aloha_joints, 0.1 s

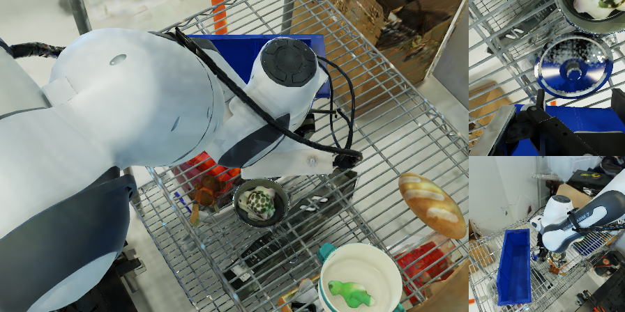R joints -3 49 18 -103 -3 158 -56, 653 204 56, 10 25 -96, -92 39 1, 71. Camera 341 -244 931, 24 44 -86, 88 -48 0
[-0.052, 0.856, 0.321, -1.791, -0.047, 2.765, -0.976, 0.80]

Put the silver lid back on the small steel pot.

[-0.050, 0.855, 0.318, -1.792, -0.047, 2.766, -0.974, 0.80]
